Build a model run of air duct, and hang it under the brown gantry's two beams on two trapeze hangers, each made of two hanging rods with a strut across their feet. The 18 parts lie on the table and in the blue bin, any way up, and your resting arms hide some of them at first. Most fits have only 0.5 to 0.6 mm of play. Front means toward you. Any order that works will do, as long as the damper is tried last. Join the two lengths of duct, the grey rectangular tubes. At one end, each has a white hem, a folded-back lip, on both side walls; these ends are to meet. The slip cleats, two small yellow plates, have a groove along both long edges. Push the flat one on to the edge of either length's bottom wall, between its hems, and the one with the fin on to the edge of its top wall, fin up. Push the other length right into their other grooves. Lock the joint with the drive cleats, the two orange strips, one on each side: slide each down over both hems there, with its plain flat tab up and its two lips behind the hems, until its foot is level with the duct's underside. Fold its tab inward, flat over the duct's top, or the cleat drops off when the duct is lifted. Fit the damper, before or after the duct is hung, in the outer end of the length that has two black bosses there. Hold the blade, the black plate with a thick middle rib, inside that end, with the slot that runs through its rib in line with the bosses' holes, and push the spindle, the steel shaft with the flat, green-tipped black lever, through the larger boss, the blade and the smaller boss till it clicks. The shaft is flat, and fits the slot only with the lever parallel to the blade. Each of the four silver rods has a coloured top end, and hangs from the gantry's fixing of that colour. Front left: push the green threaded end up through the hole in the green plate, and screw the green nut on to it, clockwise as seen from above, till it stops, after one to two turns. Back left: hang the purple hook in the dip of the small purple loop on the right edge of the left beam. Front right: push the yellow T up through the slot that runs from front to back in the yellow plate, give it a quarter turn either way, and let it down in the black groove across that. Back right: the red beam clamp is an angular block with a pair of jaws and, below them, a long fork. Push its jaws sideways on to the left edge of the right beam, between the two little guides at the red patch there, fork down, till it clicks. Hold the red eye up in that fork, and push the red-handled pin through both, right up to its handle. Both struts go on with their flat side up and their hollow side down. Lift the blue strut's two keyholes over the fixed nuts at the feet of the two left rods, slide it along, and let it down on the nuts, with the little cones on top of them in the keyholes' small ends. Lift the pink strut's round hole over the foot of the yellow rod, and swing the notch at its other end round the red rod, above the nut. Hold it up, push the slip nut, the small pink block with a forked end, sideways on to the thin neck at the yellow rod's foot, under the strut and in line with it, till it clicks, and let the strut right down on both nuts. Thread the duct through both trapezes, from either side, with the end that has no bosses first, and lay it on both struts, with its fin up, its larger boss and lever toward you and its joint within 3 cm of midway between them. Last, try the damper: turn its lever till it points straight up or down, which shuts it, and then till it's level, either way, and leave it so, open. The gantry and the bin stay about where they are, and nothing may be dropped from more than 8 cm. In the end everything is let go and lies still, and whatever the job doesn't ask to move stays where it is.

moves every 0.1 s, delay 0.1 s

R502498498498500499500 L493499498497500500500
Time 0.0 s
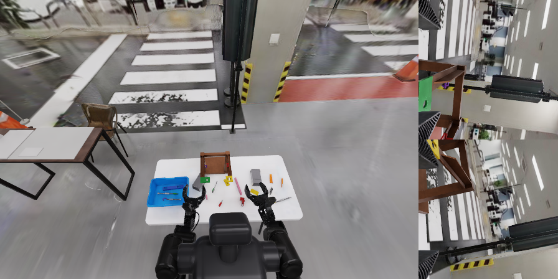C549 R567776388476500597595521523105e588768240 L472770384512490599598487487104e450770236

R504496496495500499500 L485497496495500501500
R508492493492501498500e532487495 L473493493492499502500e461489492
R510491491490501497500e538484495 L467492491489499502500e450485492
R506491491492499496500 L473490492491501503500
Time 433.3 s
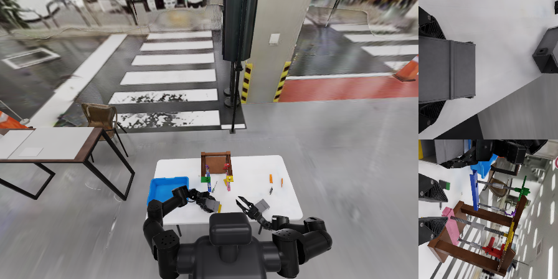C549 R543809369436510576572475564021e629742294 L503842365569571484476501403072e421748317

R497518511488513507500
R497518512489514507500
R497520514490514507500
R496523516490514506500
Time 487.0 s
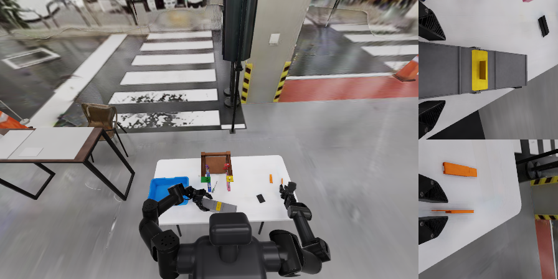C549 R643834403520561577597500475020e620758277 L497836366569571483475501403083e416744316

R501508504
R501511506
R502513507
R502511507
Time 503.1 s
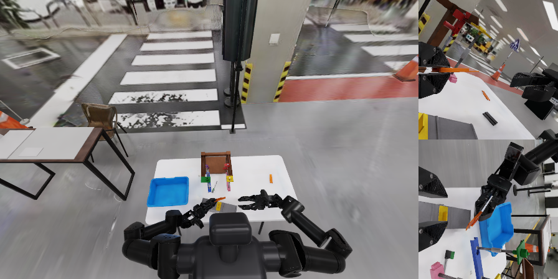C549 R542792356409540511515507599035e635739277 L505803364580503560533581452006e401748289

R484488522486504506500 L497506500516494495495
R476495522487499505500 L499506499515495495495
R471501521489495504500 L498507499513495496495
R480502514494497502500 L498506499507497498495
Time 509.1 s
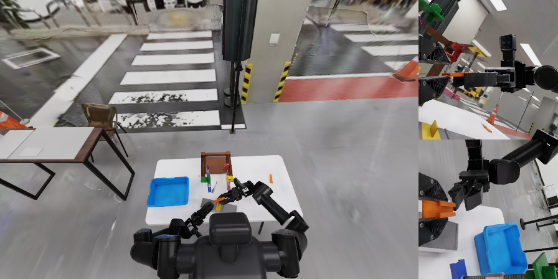C549 R509806363411542480491528596022e608758304 L495805358572477565546587480017e406755285

R501494495502497499490 L471484490
R501495495503497498490 L477485493
R501493491505494496490 L478484494
R501489487507490494490 L476480493500500500500
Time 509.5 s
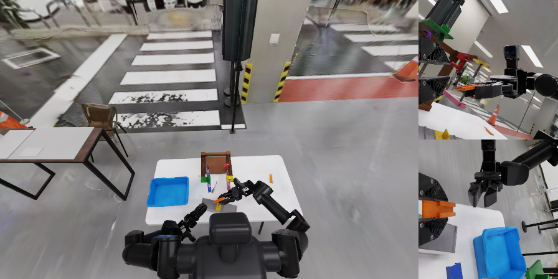C549 R509803361414545477487524596022e609756305 L485799354572477566546586480017e398748282

R500490491506492495490 L481486495
R500491492507491495490 L488490497501501501500
R502491488509488492490 L491491496
R501488489511486492490 L492494498
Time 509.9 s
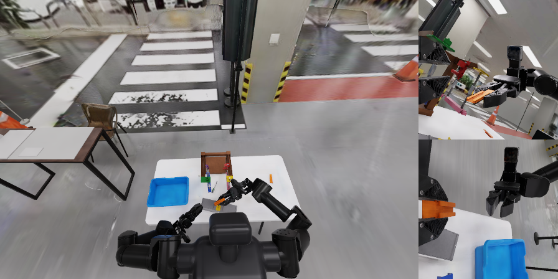C549 R510799356422555470474515595022e611753308 L478795352573478565544587480017e394742280

R501490491511486492490 L499497499
R501494493511486492490
R501495494511486492490
R501497496511486492490
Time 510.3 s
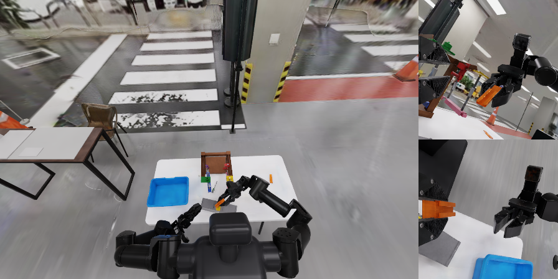C549 R511796354436569466457504590022e611748314 L478794352573477565545587480017e393741280

R500499498511486492490
R500501500511486492490
R500503501510486492490
R501506503510486491490
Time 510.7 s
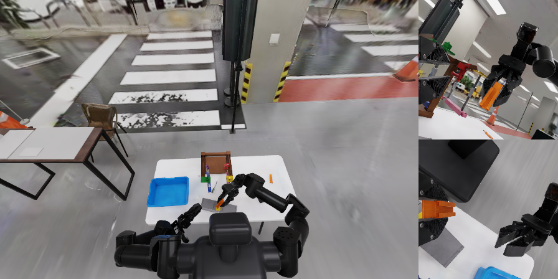C549 R511796353451580467439496579022e608745320 L478794352573477565545587480017e393741280

R501509506511486491490
R501511509511486492490
R502513510510487492490
R503516512510487491490
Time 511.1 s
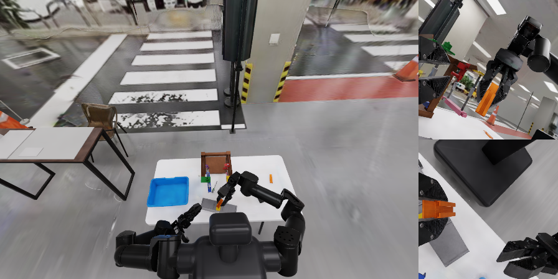C549 R511799356465589471426492567022e604743325 L478794352573477565545587480017e393741280

R502517513510486491490
R502519516510486491490
R502521518511487491490
R503524519511487491490e484490514
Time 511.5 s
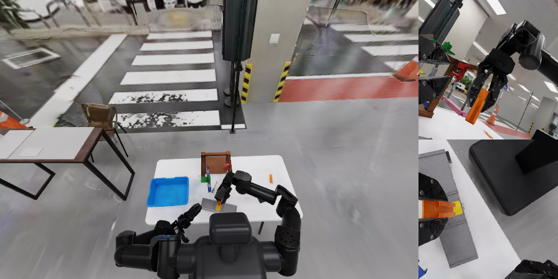C549 R512806362481596481413493549022e598740330 L478794352573477565545587480017e393741280

R502524518510488492490e483490513
R504516514506492494490
R502513511504494496490
R502513513505495496490
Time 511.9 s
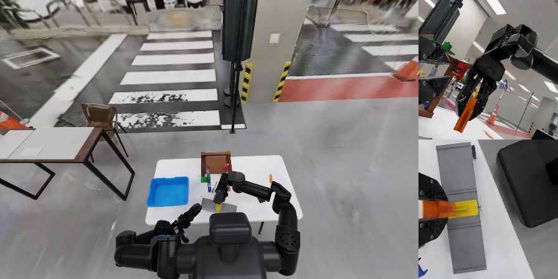C549 R512814369492599491406496534022e591738334 L478794352573477565545587480017e393741280

R502514510504495496490
R501511508503496497490
R501509508503497498490
R501506505
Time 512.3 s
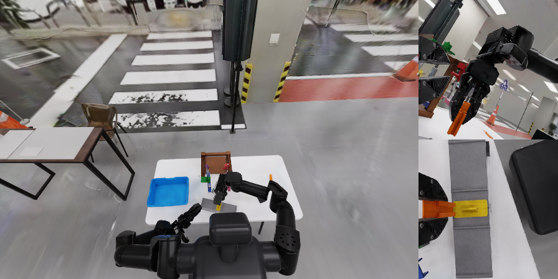C549 R512818372496600496404497528022e588737336 L478794352573477565545587480017e393741280

R502505504501499498490
R501506505501498498490
R501507505502498498490
R502507506502498498490
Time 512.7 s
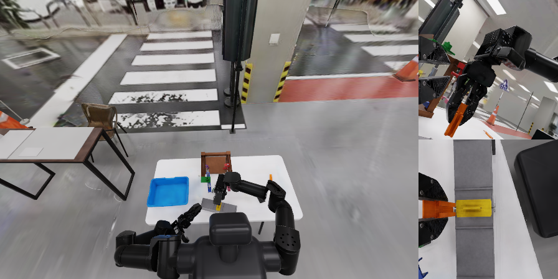C549 R512820374498600497403499526022e586737336 L478794352573477565545587480017e393741280

R501506504
R501503503
R501502501
R501501501
